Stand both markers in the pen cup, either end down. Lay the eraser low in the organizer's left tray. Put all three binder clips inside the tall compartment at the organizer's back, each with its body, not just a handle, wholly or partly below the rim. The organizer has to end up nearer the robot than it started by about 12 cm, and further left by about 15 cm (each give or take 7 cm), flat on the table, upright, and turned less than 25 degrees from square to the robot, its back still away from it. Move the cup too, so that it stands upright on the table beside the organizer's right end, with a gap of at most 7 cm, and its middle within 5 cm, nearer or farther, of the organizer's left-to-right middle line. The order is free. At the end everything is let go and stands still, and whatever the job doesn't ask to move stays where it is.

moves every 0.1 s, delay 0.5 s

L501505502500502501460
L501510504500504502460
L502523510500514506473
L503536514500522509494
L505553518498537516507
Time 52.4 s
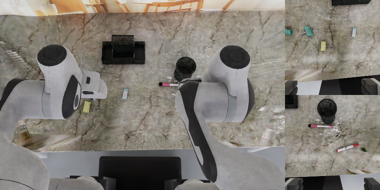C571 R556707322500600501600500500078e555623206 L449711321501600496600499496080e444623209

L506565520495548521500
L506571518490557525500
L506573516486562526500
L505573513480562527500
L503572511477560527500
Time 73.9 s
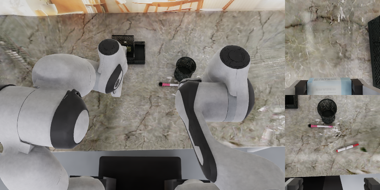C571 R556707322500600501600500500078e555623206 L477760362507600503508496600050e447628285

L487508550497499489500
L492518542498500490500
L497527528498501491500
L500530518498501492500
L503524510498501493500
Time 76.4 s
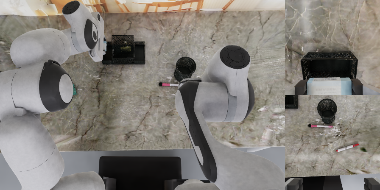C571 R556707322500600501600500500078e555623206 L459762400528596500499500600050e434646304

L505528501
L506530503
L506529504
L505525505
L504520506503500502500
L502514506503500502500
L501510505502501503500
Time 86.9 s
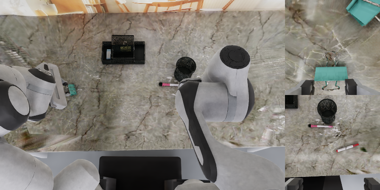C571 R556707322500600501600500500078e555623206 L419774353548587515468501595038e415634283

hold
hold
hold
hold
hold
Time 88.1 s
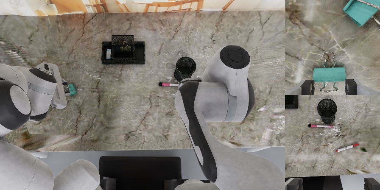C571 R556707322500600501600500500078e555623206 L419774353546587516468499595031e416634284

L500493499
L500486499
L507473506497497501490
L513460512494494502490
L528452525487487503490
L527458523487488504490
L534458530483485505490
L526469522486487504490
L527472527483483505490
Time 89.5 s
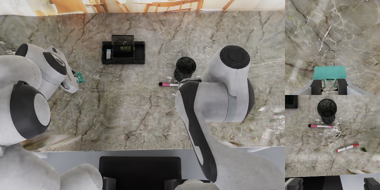C571 R556707322500600501600500500078e555623206 L430760364539592510452511587019e429628282

L530481538479474512490
L523487533482478511490
L531485543480473515490
L537483552478467519490
L542482558478466522490
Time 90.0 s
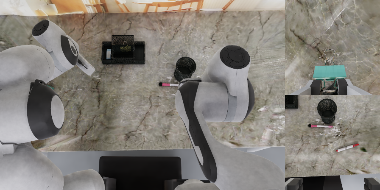C571 R556707322500600501600500500078e555623206 L442752374530596500431522569019e436628284

L544482562480468523490
L538488558484473521490
L531493555487477519490
L521500547490483515490
L514503541492486513490
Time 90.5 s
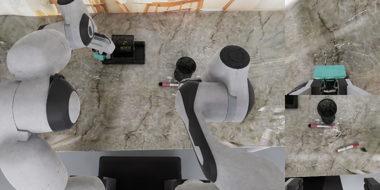C571 R556707322500600501600500500078e555623206 L457745386518597485410522537019e443633292

L505506531494490510490
L499507523496493509490
L494503516498495508490
L492499510499496507490
L491495507499497506490
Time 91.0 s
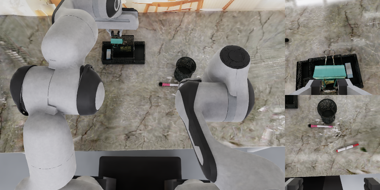C571 R556707322500600501600500500078e555623206 L475740402506596471401509508019e453647305

L491493504499497506490
L492493503499497506490
L492494503499498506490
L494495503499498505490
L496498502499499503490
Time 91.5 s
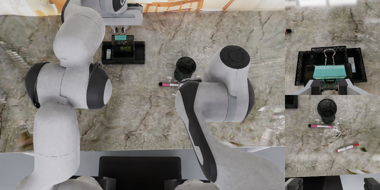C571 R556707322500600501600500500078e555623206 L478744408504595469400505502019e455657312

L498500501
hold
hold
hold
hold
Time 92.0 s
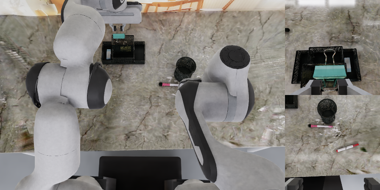C571 R556707322500600501600500500078e555623206 L476742408501595468400501500019e455658312

hold
hold
L500505500
L500511500
L500520500
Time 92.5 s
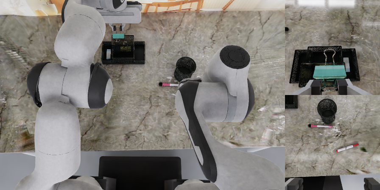C571 R556707322500600501600500500078e555623206 L476742409500595467400500500019e455659313

L499528501
L499530503
L498530504
L498525504
L498520504
L499513504
L500509504503501499490
L500506504503501499490
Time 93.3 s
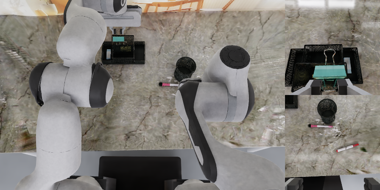C571 R556707322500600501600500500078e555623206 L475749408500594466400499500019e456662314

L500504503
L500503502
L500503502
L500503502
L500503502
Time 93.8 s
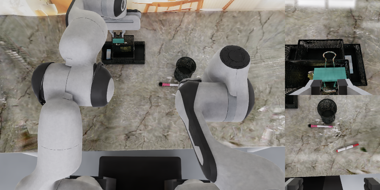C571 R556707322500600501600500500078e555623206 L475755409499594466400499499019e456665315

L500503501
L500502499
L500502498
L500501498
L500499498
L500498498
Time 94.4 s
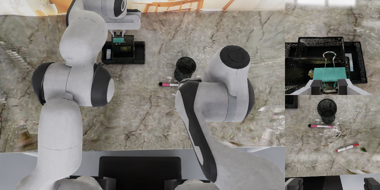C571 R556707322500600501600500500078e555623206 L475755410500595468400499499019e456665316

L500498498
L500498498
L500498498
L500498498
L500498498
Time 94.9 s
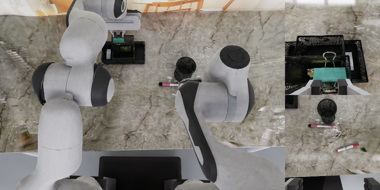C571 R556707322500600501600500500078e555623206 L475756410500595468400500500019e456665316

L500498499
hold
hold
hold
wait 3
L500500500500500500514
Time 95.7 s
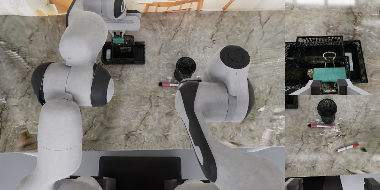C571 R556707322500600501600500500078e555623206 L475756409500595468400500500019e456664315

L500500500500500500514
L500500500500500500514
hold
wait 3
L500494500
L500487500
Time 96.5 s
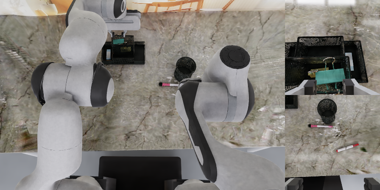C571 R556707322500600501600500500078e555623206 L475756409500595468400500500032e456664315

L497480498502500500495
L494475496504500500495
L489480492513500501500
L485486490522500501500
L484492485523500501500
L484495479522501502500
L487496478516501502500
L491497481511502502500
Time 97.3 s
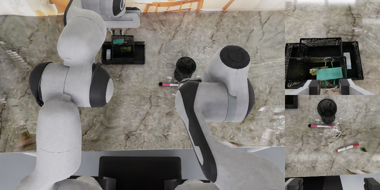C571 R556707322500600501600500500078e555623206 L474751410500596472400500500024e455660313

L495497486506502502500
L499498491503502502500
L501498496502502502500
L501499498502502502500
hold
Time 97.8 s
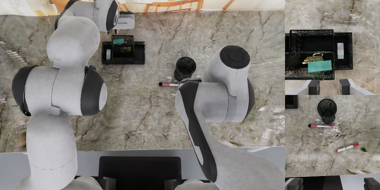C571 R556707322500600501600500500078e555623206 L469749409501600498400501499024e454646304

hold
hold
hold
hold
hold
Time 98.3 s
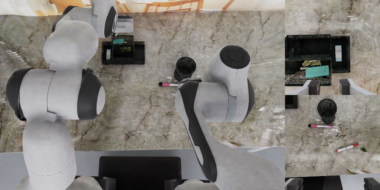C571 R556707322500600501600500500078e555623206 L468748406501600502400501500024e453642301

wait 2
L501506501
L501513502
L500524502
L500535502
L500539503
L501538504
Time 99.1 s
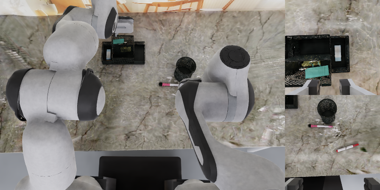C571 R556707322500600501600500500078e555623206 L468748406500600503400500501024e453642300

L501529505
L501521505
L501512506
L501508506
L501506506
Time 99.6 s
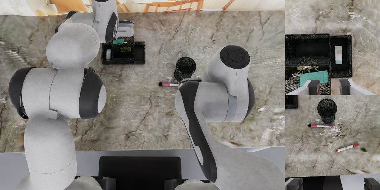C571 R556707322500600501600500500078e555623206 L467755405500600503400500501024e454644302

L501505506
L501505506
L501505506
L501505506
L501505506
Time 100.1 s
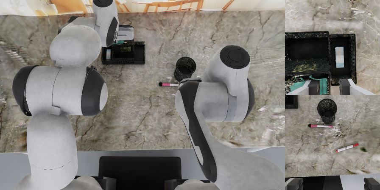C571 R556707322500600501600500500078e555623206 L467760405500600503400500501024e454647305

L501504505
L501502503
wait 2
L500498499
L500498499
L500499498
L500499498
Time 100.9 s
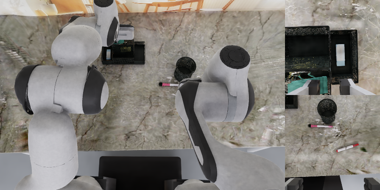C571 R556707322500600501600500500078e555623206 L468762406500600503400500501024e454648306

L500499498
L500499498
L499499498
L499499498
L499499498
L500499498
L500499498
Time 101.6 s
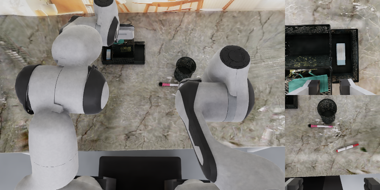C571 R556707322500600501600500500078e555623206 L468762407500600503400500500024e454648306

L500499498
L500499498
L500499498499500500476
L500499498499500500476
L500499499500500500488
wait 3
L500492499
L500486499
L491482492
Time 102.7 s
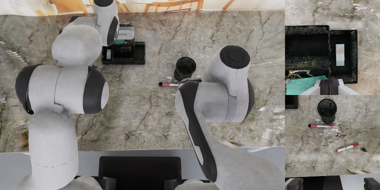C571 R556707322500600501600500500078e555623206 L468762407500600502400500500002e454648306

L482479486
L464482471
L449486458500501500498
L439490450500502499498
L436493446501502499498
L441494449502502498498
L449495453503502498498
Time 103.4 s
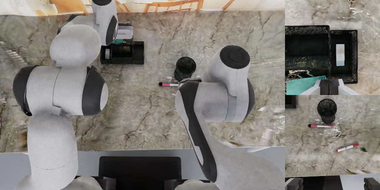C571 R556707322500600501600500500078e555623206 L467760406499600502400499500002e454647305

L459497460503502499498
L466499467504502499498
L476502476504502499498
L483505483503502499498
L491506492503502500498
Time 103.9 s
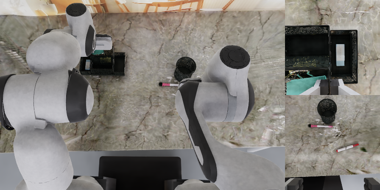C571 R556707322500600501600500500078e555623206 L443758389499600499400499501002e447637296

L496505498503501500498
L498504502503501500498
L499504504503501500498
L499503505503501500498
L499503506503501500498
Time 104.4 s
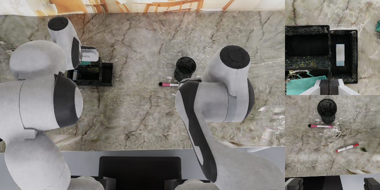C571 R556707322500600501600500500078e555623206 L431760378499600500400499502002e443632291

L499502506503501500498
L499502506503501500498
L499502506503501500522
L499502506503501500522
L499502505502501499519
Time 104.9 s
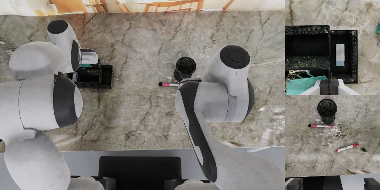C571 R556707322500600501600500500078e555623206 L430761376499600500400499503002e442632291

L499503503
L499504502
L500504501
L500503501
L501502501
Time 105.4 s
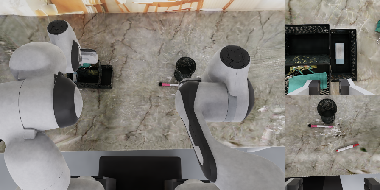C571 R556707322500600501600500500078e555623206 L430761377499600502400499503024e442632291

hold
hold
L500500502
L499500502
hold
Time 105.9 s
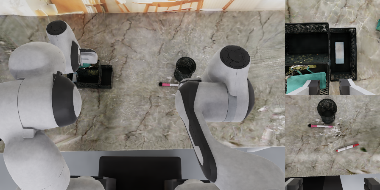C571 R556707322500600501600500500078e555623206 L430762378500600502400500504024e442633291

hold
hold
hold
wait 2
L500493499
L500487499
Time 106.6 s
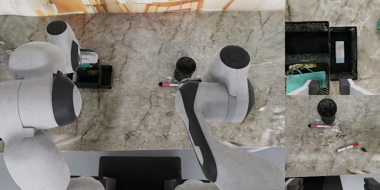C571 R556707322500600501600500500078e555623206 L430762378500600502400500504024e442633291

L500471499500500500516
L500456498499500501516
L497448494497502501510
L493446490494504503500
L479461480490507505500
L467477473487510506500
L453499466482514507500
L444514463477517508500
L442522464476518507500
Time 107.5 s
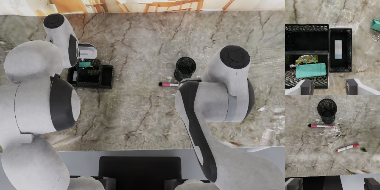C571 R556707322500600501600500500078e555623206 L430753380501600502400501504040e442630288

L444527469476518506500
L450527475478515505500
L455525479481513505500
L462520483485510505500
L467515486488508504500
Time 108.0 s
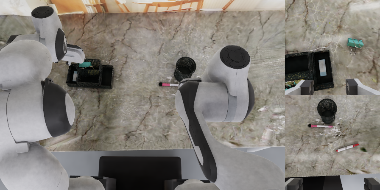C571 R556707322500600501600500500078e555623206 L417748370494599484402498520040e440628284

L475508489492505504500
L480503492494504504500
L486499495496503504500
L490496496497502503500
L492495497497501503500
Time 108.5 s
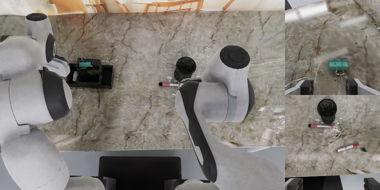C571 R556707322500600501600500500078e555623206 L401758362487593465406501535040e436634292

L492495497497501503500
L492495497498501503500
L492496497498501504500
L494496497498501503500
L497497498
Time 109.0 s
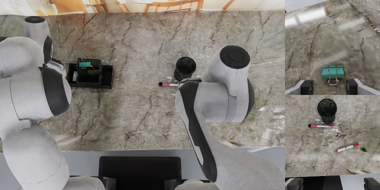C571 R556707322500600501600500500078e555623206 L396762360485591460408502539040e435637295

L500498499
hold
hold
hold
hold
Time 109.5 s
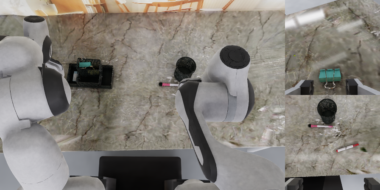C571 R556707322500600501600500500078e555623206 L394761359484590459408501540040e435637295

hold
hold
hold
hold
hold
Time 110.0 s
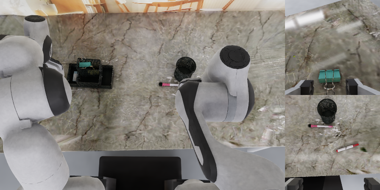C571 R556707322500600501600500500078e555623206 L394760359482589459409501540040e435637295

hold
L501506499
L501512499
L502524500500498500500
L502534500
L502538502
L502537504
L502528505
L502520507
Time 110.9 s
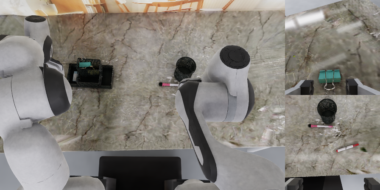C571 R556707322500600501600500500078e555623206 L394761359482589458408500540040e435637296

L501512508503499499500
L501507509503499499500
L501504508503499499500
L502504507503499499500
L502504507502499498500
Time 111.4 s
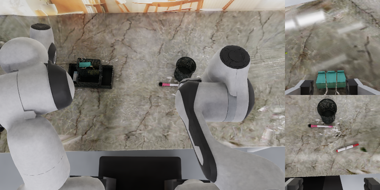C571 R556707322500600501600500500078e555623206 L395772357482588456408500539040e435642300

L502504506
L502504505
L502504504
L501503502
L501502501
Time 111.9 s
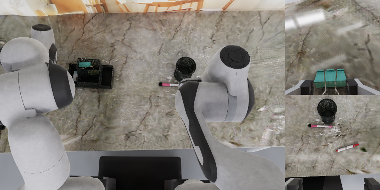C571 R556707322500600501600500500078e555623206 L394773358481588457408500539040e435643301

hold
hold
hold
hold
hold
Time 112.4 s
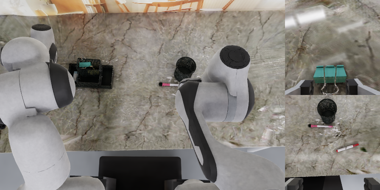C571 R556707322500600501600500500078e555623206 L395774359483589458407500538040e435644302

L499499499500500500460
L500499500500500500460
L500499500500500500477
L500499500500500500481
L500499499500500500481
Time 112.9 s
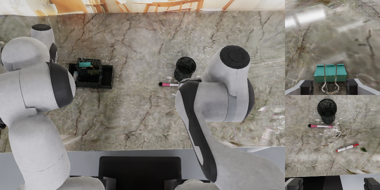C571 R556707322500600501600500500078e555623206 L395774359483589458408500538040e435644302

L500499499500500500481
L500493499
L500487499
L502471500499508496490
L503456500498516491490
L510442501496529484490
L516435501495539479490
L525440503494546476490
L532449504494549474490
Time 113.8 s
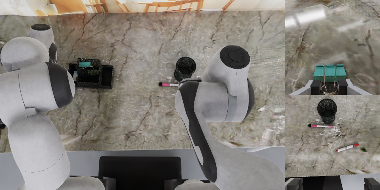C571 R556707322500600501600500500078e555623206 L395774359483589458408501538019e435644302

L537462505494550474490
L540471506494551474490
L539477507494551474490
L538479508495551474490
L537479509495551475490
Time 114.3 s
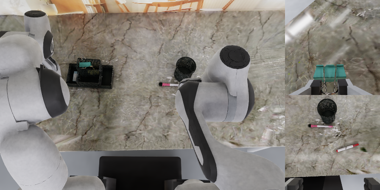C571 R556707322500600501600500500078e555623206 L398758363486591460429519568019e434636294

L536478509496551475490
L536477509496552475490
L536477510497552475490
L537476510497552476490
L538476511498552476490
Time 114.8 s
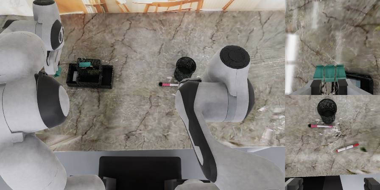C571 R556707322500600501600500500078e555623206 L413747367491592462496538592019e436631289

L540478511498550478490
L542479512499548479490
L537492510499542482490
L532505509499537484490
L521518505498528488490
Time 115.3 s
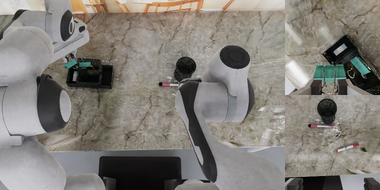C571 R556707322500600501600500500078e555623206 L428740372495593463566530569019e437630287

L512527504498522490490
L505526504499515493490
L501522503499510495490
L500514503499505498490
L500507502
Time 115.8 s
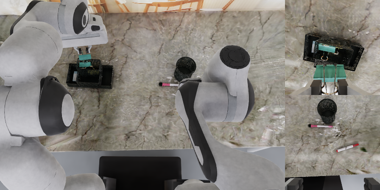C571 R556707322500600501600500500078e555623206 L444734377498594465599507514019e439631288

L501503502
L501502502
L500502501
L500503501
L500503501
